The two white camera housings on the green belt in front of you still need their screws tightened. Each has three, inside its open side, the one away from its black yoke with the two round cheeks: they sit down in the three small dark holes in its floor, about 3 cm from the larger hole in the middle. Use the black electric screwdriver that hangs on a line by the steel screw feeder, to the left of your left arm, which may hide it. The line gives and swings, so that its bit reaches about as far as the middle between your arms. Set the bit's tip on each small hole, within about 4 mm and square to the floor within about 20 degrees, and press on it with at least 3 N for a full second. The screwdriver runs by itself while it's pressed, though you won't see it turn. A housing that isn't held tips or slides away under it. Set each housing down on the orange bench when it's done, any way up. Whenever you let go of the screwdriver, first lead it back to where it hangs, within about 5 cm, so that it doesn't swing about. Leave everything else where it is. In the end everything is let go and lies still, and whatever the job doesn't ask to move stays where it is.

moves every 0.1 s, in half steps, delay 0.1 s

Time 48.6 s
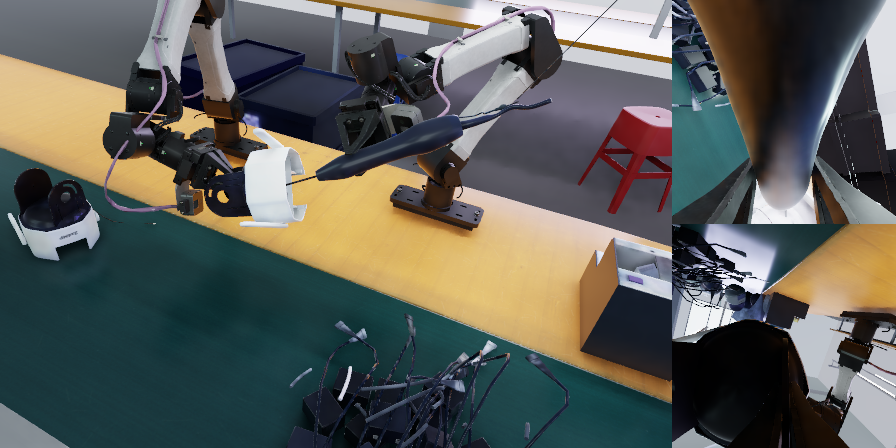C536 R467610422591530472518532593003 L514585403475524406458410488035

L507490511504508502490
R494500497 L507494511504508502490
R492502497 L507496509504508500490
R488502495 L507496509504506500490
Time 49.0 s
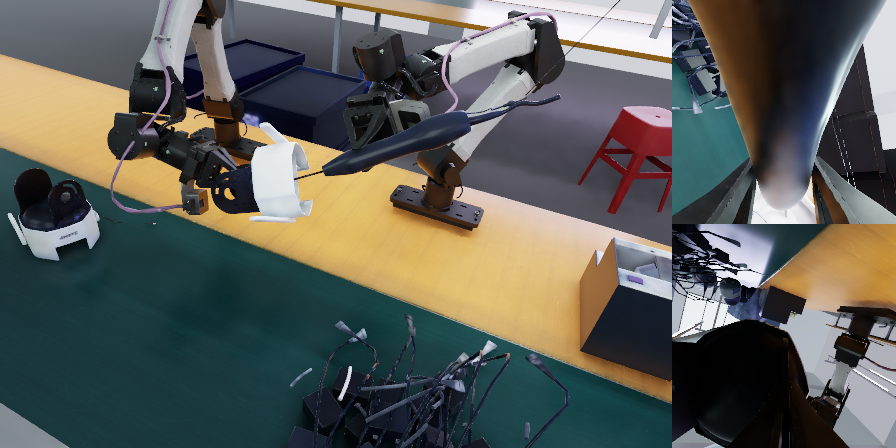C536 R469608423593528475516533593003 L516583404474524406459410488035

R488506495504506504498 L505500507502504498490
R487506493504506504498 L503502506
R487506493504506504498 L504504504
R488506495504506504498 L504504504
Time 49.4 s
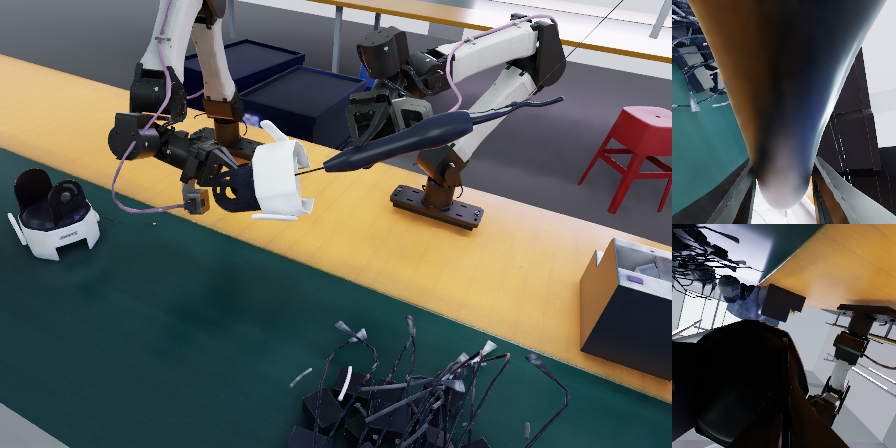C536 R469608423593527475515533593003 L516583404473523407460409489035

R490506495504506504498 L504504504
R492506495502504504498 L504504504
R492506495502504504498 L504504504
R494504495 L502502504
R494502497
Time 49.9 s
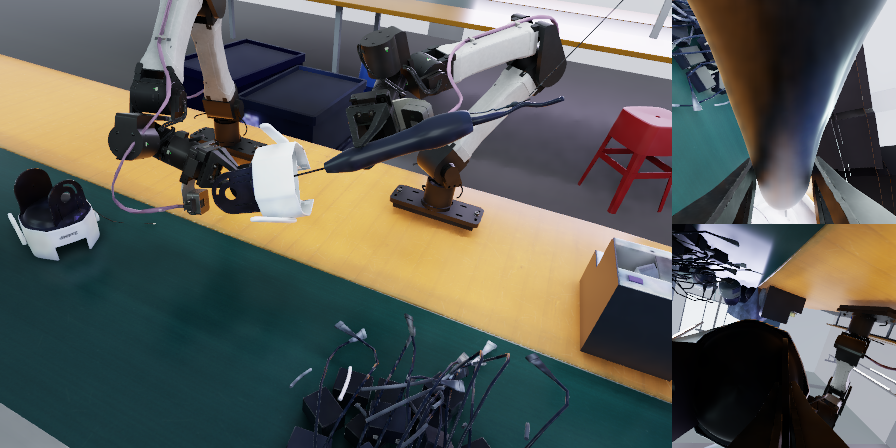C536 R469609423593528475516531594003 L516583404472524407459409488035

R496500498
hold
hold
hold
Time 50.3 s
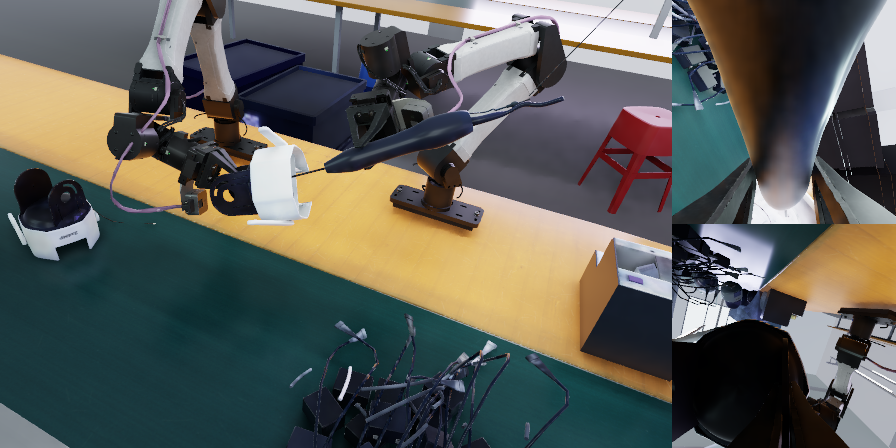C536 R468609423592529474517531594003 L516583405472525407459410488035

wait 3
L496502500
L490502499
L486502499
L490500499
L492500497
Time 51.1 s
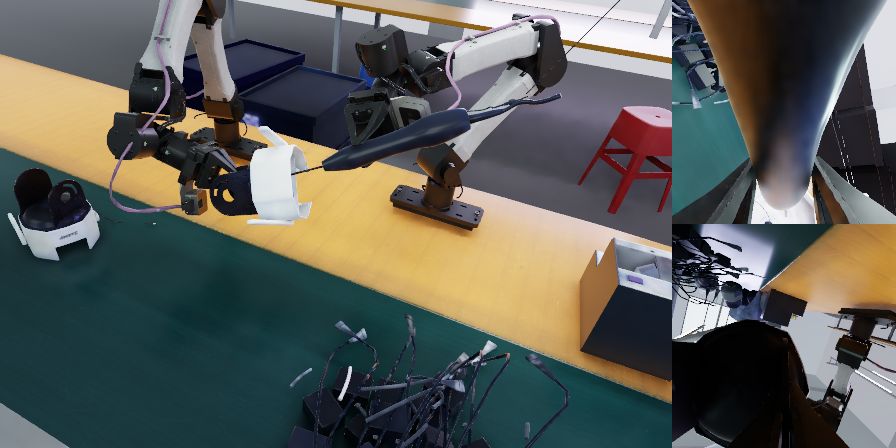C536 R468609423592529474517531594003 L515583405472525407458410489035

L496500498
L496500498
L496500498
L496500498
L496498498
L498496500
L498496500
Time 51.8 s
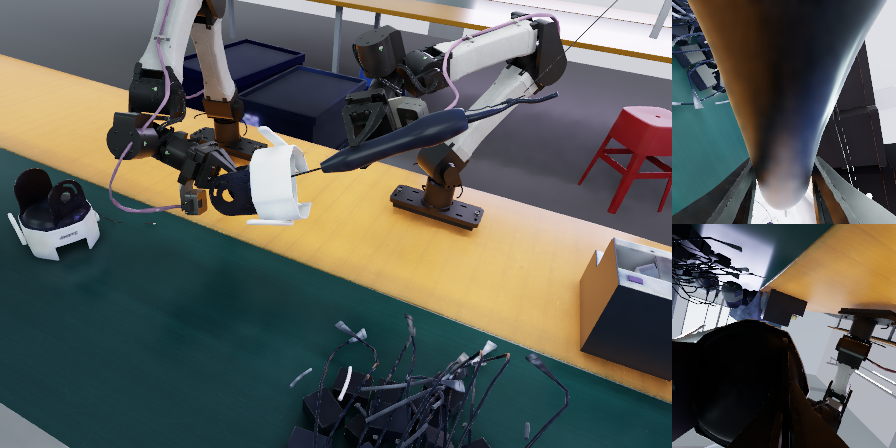C536 R468609423592529474517531593003 L515583405472525407457410488035

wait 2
L498498498
L496498496
L496496496
L498496496
L498494496
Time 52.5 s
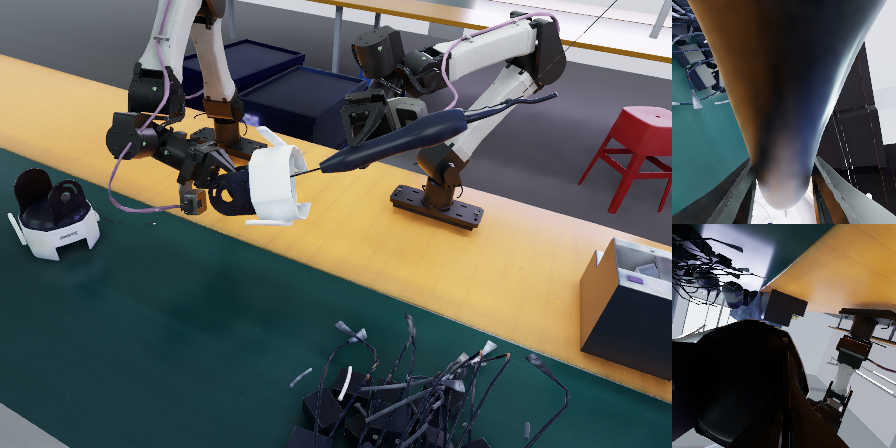C536 R468609423592529473517531593003 L515583405473525407458410489035

L500494496
L500496496
L500496498
hold
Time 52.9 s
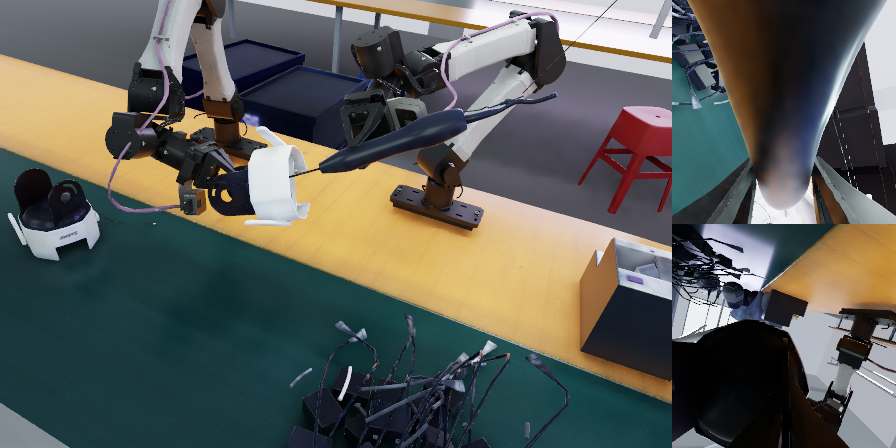C536 R468609423592529473517531593003 L514583405473525407458410489035

hold
L500496496
L501494494
L501494494
L498494498
L498492500
L498492500
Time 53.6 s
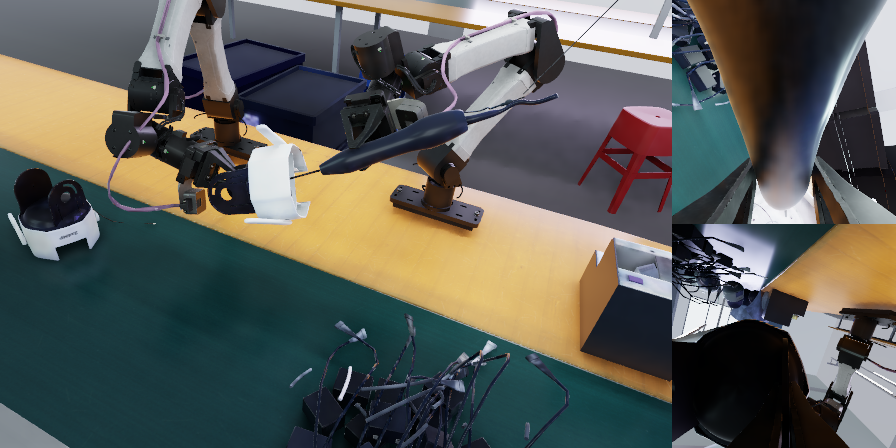C536 R468609423592529473517532593003 L515584404473525407458410488035

L498492500
L498494500
L500496500
hold
hold
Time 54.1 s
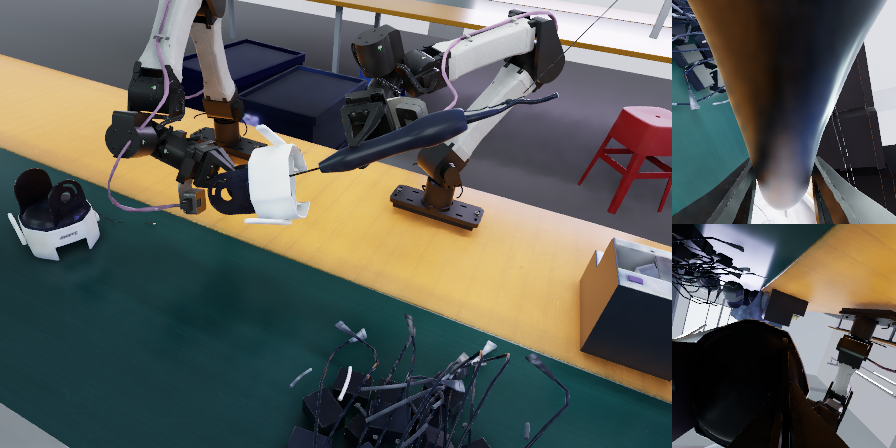C536 R468609423592529473517532593003 L514583404473525407458410488035

hold
L494500501
L486502503
L482504504
L477506506
L475506508
L473506508
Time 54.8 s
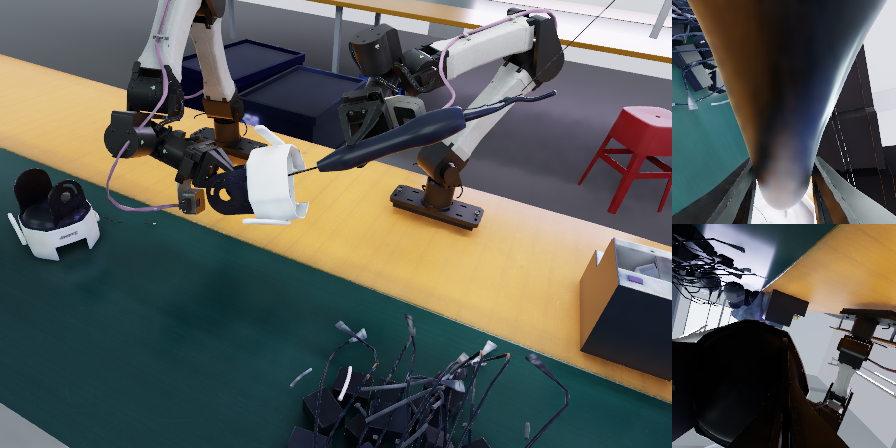C536 R467609422592529473518532593003 L513582404473524407458410488035

R504502500 L473506508
R506500501 L477506508502504504490
R508500503 L479506510503506506490
R508498503 L479506510503506506490
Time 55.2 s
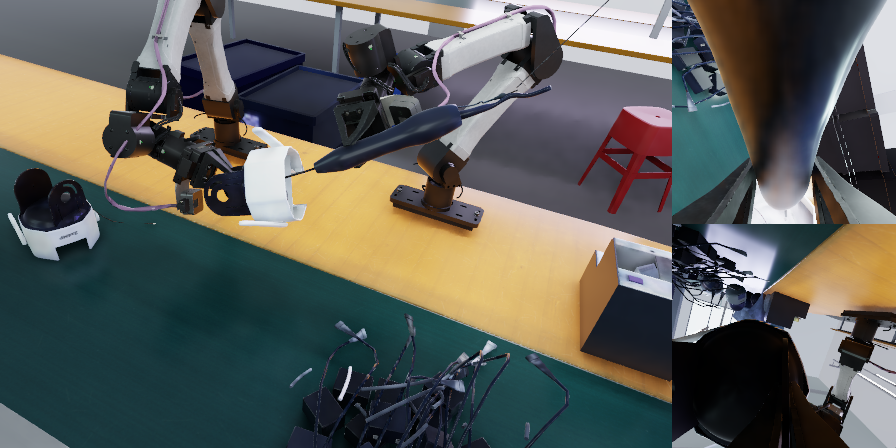C536 R466609422591530472518531593003 L512582403476524406457411488035

R508498503 L479508510503506506490
R508498503 L479508510503508506490
R508498503 L479506510503508506490
R508498503 L479508510503508506490
R506498503 L477510510504508504490
R506498503 L489508509504508504490
R506498503 L497506508504508504490
R506498503 L503506508504508504490
R504498500 L507506509504508504490
L507510507504508504490
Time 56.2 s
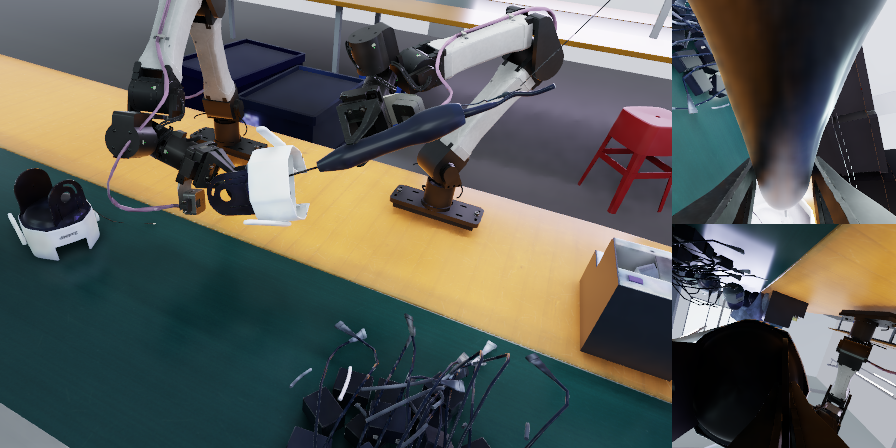C536 R468609423592530473517532593003 L514581403476524406457410489035

R494500497 L505514507504508502490
R490504495 L508520505504506500490
R488506495 L510524505504504496490
R488506495 L510526505505504494490
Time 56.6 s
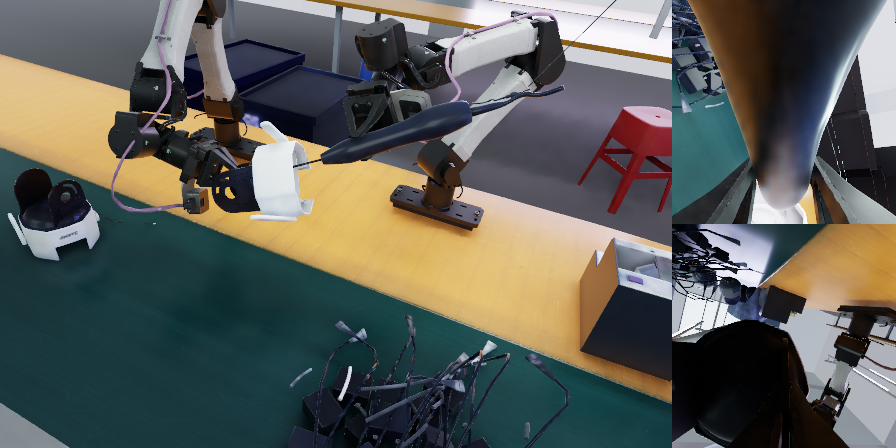C536 R469608423593528475516532593003 L515579404472522407461409490035

R488506495 L508528503505502494490
R488506495 L508532503505500492490
R490506495 L508534503505498490490
R492506495 L508534503505498490490
